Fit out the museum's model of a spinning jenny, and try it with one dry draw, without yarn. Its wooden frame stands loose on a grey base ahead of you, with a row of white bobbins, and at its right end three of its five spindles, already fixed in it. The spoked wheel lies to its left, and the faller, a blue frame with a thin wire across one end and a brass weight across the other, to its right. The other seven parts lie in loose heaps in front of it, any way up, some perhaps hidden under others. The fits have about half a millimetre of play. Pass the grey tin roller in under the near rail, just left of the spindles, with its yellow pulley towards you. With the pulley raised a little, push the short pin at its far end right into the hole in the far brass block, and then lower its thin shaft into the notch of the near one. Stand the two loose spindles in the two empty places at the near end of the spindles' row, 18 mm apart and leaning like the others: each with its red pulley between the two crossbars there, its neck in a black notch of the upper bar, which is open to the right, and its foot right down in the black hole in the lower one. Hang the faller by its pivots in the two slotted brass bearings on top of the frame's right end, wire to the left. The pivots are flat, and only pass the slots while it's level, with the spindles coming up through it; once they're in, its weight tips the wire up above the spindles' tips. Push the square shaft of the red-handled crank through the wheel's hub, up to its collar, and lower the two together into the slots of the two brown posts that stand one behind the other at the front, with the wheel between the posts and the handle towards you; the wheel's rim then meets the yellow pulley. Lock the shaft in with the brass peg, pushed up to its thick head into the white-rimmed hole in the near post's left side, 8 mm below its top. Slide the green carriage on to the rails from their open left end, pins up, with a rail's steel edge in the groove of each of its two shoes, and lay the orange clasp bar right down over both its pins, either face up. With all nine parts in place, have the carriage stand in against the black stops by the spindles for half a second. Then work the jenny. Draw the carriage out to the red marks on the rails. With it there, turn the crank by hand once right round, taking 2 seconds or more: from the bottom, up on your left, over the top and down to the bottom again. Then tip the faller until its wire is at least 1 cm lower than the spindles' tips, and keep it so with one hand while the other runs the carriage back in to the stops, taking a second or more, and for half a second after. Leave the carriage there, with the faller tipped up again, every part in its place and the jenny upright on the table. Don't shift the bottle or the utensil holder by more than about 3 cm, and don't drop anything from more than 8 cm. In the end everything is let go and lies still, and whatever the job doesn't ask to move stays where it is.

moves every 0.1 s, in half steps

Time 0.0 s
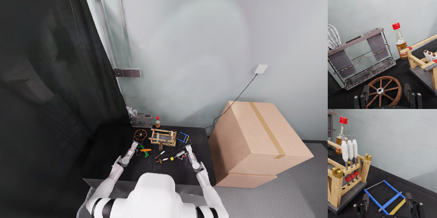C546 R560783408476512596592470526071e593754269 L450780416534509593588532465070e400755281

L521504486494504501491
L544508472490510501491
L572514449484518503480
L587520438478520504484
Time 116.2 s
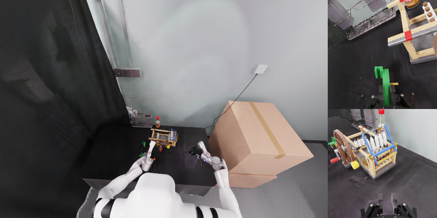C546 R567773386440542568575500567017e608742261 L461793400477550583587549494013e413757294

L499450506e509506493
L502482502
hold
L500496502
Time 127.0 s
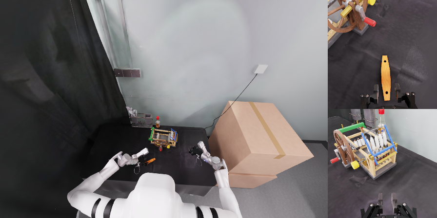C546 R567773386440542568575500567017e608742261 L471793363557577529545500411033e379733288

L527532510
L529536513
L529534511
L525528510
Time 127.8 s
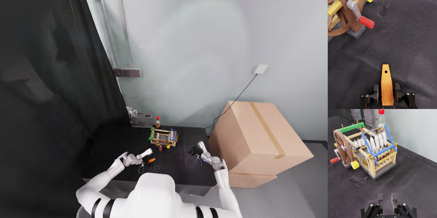C546 R567773386440542568575500567017e608742261 L478802367557577529545500411033e386740292

L500502498500500500466
L502502498500500500466
L502502498500500500479
L502502498500500500480
L502502498500500500480
hold
L500484498
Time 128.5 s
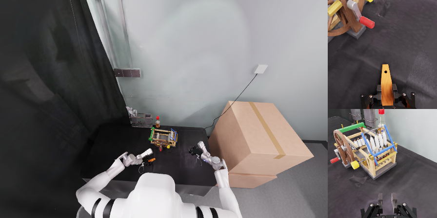C546 R567773386440542568575500567017e608742261 L479802367557577529545500411021e386740292

L500466498
L498444504
L499428508
L499450508
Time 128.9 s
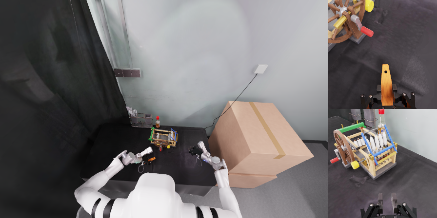C546 R567773386440542568575500567017e608742261 L479793366557577528545500411021e384738292

L499478508
L498496504
L498496504
L498496504
L498498502
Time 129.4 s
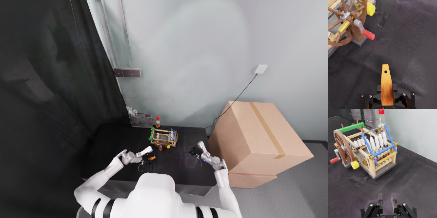C546 R567773386440542568575500567017e608742261 L479792367557577529545500411021e384737293

hold
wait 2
L490476523500484500490
L480454546500470500490
L475428573502456498490
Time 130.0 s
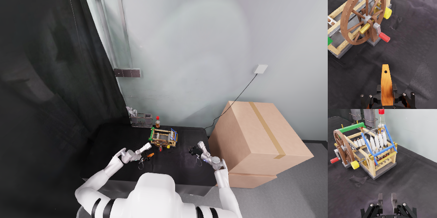C546 R567773386440542568575500567017e608742261 L475785374551577537559500419021e386739293

L470416589500446498490
L477410601500442498490
L488412606502444496490e545490576
L492424627502442502490e561478601
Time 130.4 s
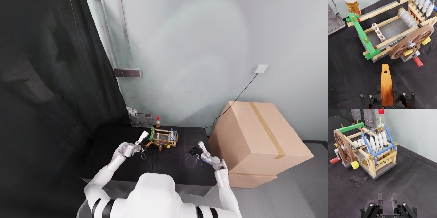C546 R567773386440542568575500567017e608742261 L470771392536577553584499445021e396743301

L507428644500438502490e603488613
L532446656500442502490e628480621
L556462655498450500490e635460618
L563486617500470500490
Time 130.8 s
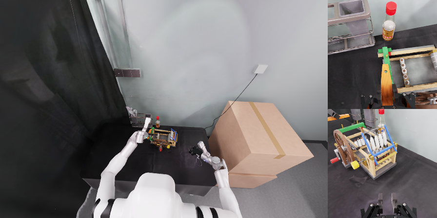C546 R567773386440542568575500567017e608742261 L476763420514577562598499479021e416738320

L546510588500478500490
L526522546498488500490
L511522511e501484512
L500514500e486490505
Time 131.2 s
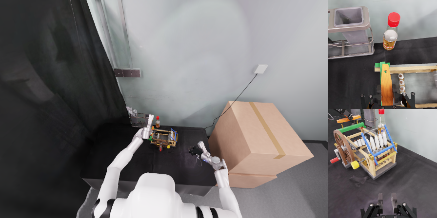C546 R567773386440542568575500567017e608742261 L480767428510578562599499486021e424734327

L496504502
hold
hold
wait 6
L498502496502500500490
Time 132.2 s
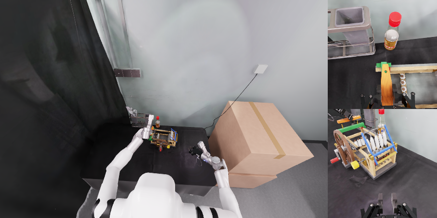C546 R567773386440542568575500567017e608742261 L480767428509577563599499486021e423733327

L495506494
L493512495
L494512497
L496512498e484494499
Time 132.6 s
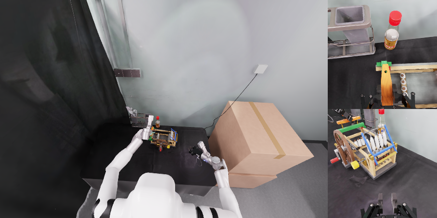C546 R567773386440542568575500567017e608742261 L480768428510577563599499486021e422734326

L498516500e484492501
L494514503
L496516500
L496516498
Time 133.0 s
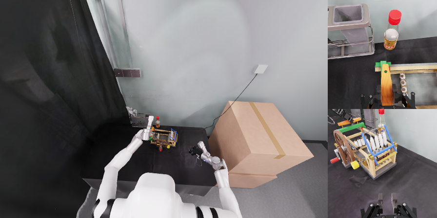C546 R567773386440542568575500567017e608742261 L480769428510576564599499486021e421733326

L494522497
L494528497
L500500500500500500490
L500500500
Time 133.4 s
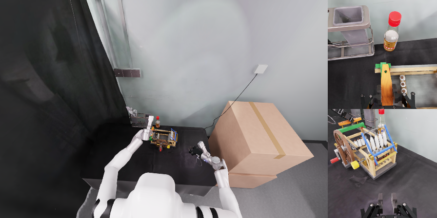C546 R567773386440542568575500567017e608742261 L480769429510576565599498486021e421733327

hold
L500504500
L498504498
L498504498
L500504498
L496500496
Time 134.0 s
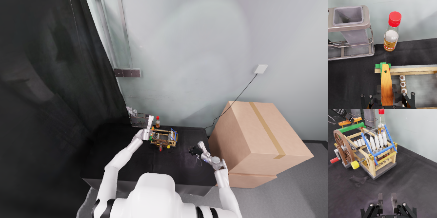C546 R567773386440542568575500567017e608742261 L481769429510576564599499486021e421733327

L493498493
L491494493
L493492495502500500490
L494494497
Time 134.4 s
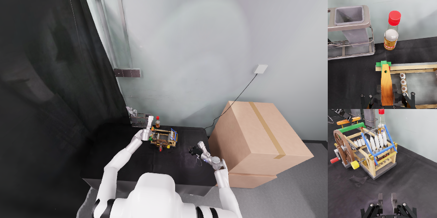C546 R567773386440542568575500567017e608742261 L480768427510576564599499485021e420733326

L496498498
L496502500
L498506502
L498510502
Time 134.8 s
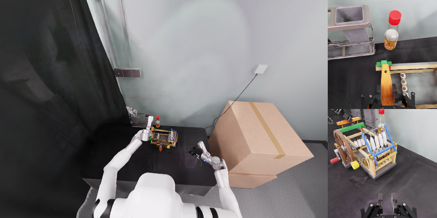C546 R567773386440542568575500567017e608742261 L480769428510575565599499485021e419733326

L498514500e490494501
L498516498e490494501
L496518498
L498518498
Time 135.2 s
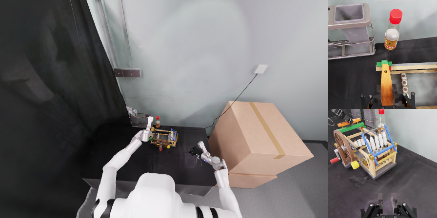C546 R567773386440542568575500567017e608742261 L479770428511575565599499485021e418732326

L498518498
L498520498
L498516498
L498514498
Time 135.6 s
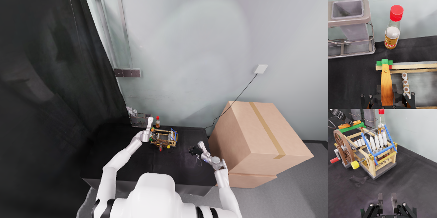C546 R567773386440542568575500567017e608742261 L479773428511575565599499485021e418733326

L498514498
L498510498
L500506498
L500506498
L498506498
L498506498
L500506498
L500506498
L498506498
L498506498498500500515
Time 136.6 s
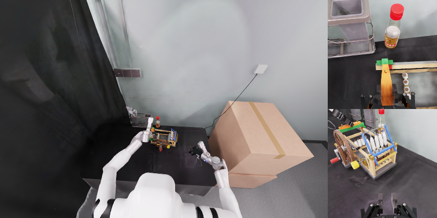C546 R567773386440542568575500567017e608742261 L479774428510575565599499485022e418733326

L500506498498500500515
L500504498500500500513
L502496500
L500496502
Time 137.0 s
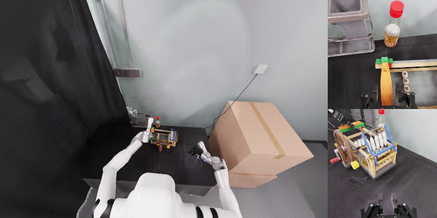C546 R567773386440542568575500567017e608742261 L479775427511576565599499485035e418733325

hold
hold
L500498502500508500500
L500500502502518500500
L496502504504528502500
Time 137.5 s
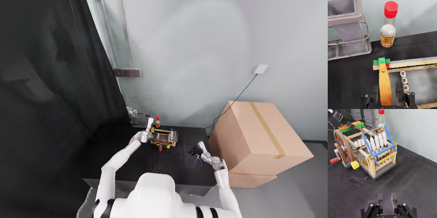C546 R567773386440542568575500567017e608742261 L480775428517575564597498476035e415732325

L496504502504534502500
L494504503502534502507
L492504505502534504507
L510502503502524504506
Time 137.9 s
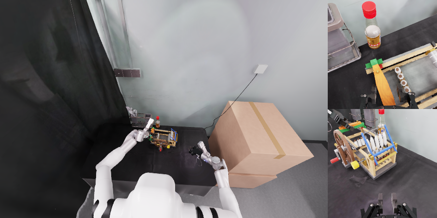C546 R567773386440542568575500567017e608742261 L481776428532574559588500453042e409726326

L528500501502514502500
L554498493502510500500
L562496492
L568496492
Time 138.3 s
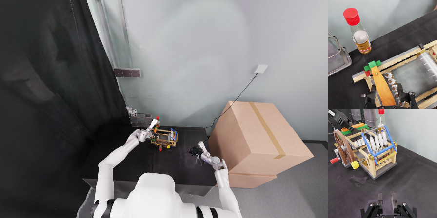C546 R567773386440542568575500567017e608742261 L490776427534573559586501448043e414725329

L569498490
L567500488
L567500488
L541500492
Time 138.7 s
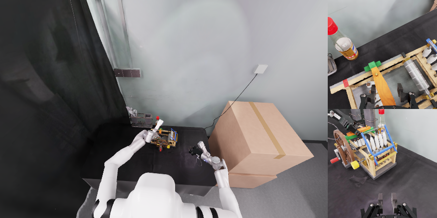C546 R567773386440542568575500567017e608742261 L503776425535573559585501448043e422727330

L535500493
L534500495
L543498492
L528500495
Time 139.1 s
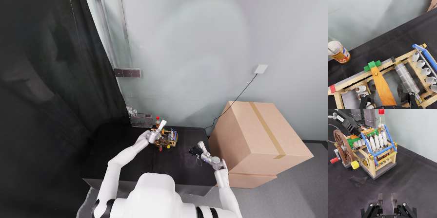C546 R567773386440542568575500567017e608742261 L509776424535573558585501448043e427727331

L522500496
L520498498
L522498496
L518498498
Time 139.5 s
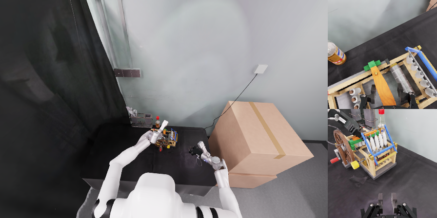C546 R567773386440542568575500567017e608742261 L512776424535574558585501448043e430727331

L516498499
L518496498
L512496499
L510496499
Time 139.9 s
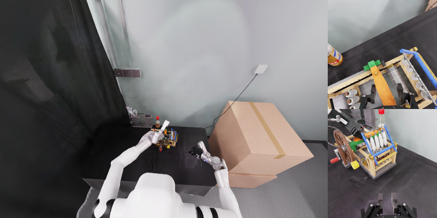C546 R567773386440542568575500567017e608742261 L515777423535574558585501448043e431727332

L508496499
L508496499
L504496500
L504496500
L504496502
L504496502
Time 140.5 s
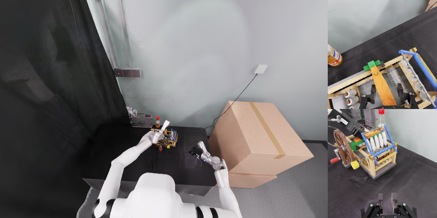C546 R567773386440542568575500567017e608742261 L515776423535574558585501448043e432727332

L502496500
L502498500
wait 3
R470504497494510505505 L495498509
R439510496489520511505 L488496519500498498500
R398516487484528520509 L466494523
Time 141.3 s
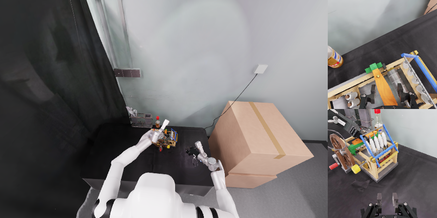C546 R559775386446543572582507557022e602747259 L515775425536573558585499448043e431726332

R382520487478538524507 L444498521
R368518484478538526505 L427502519
R366516484480538526500 L423504513
R366518484478538528500 L425506509
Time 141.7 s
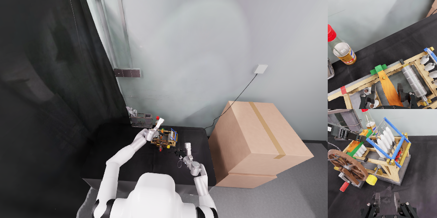C546 R535780385462547579592528528028e578761255 L502774428536573558586499448043e423725331

R364518484478538528500 L423506509
R364516484478538526500e344522490 L423506509
R364518484478538526500e359504493 L423506511
R390516488484530522500 L435506510
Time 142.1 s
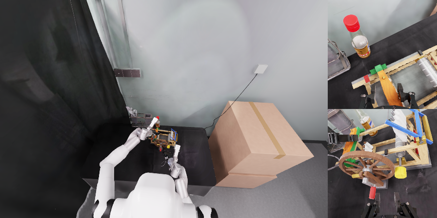C546 R511783382476553581589546496028e549766254 L489775430536573558586499448043e415724330

R415514488486520517500 L445506509
R459510494493510509500e485498507 L464504503
R484504495e529506513 L474504502
L488504501
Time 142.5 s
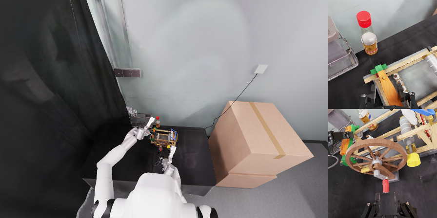C546 R503785381478556580585551488028e543766254 L484775431536573558586499448043e411723329

L490506501
L492506501
L492506501
L492506501
L492506501
L494504499
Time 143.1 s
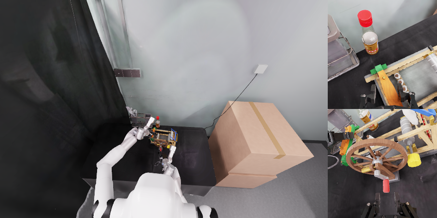C546 R503785381478556580586550488028e544766255 L483775431535573558586500449043e411723329

L496502498
hold
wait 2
R495508512
R492516525
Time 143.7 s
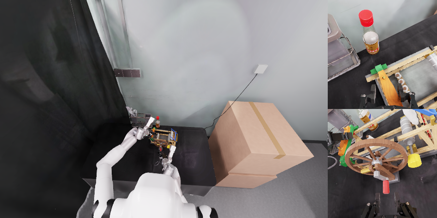C546 R502786383478556580586550488028e544766256 L482775431535573559586500449043e411723329

R489522533
R491522535e533502549
R495518529e544502546
R498512520
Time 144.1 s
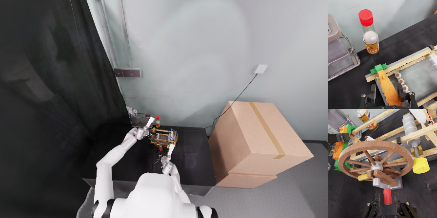C546 R501790389478556580585551488028e549766263 L482775431535573559586500449043e411723329

R497506508
Re509500507
R498500500500500500472e509500505
R500500502500500500472
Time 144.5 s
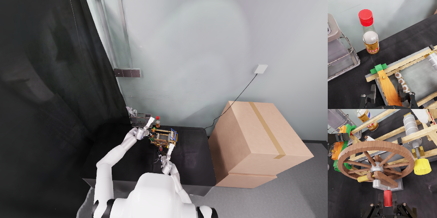C546 R501790389479556580585550488015e550766265 L482775431535573559586500449043e411723329

R500500500500500500483
R500500500500500500488
R500500500500500500487
R500500500500500500487
R492500501
R484500501
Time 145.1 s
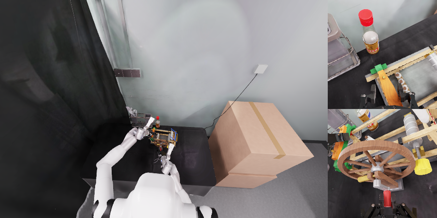C546 R500790389479556580586550488013e550766266 L482775431535573559586500449043e411723329

R472496503e513498527
R464490505e517496537
R466480505
R468474505
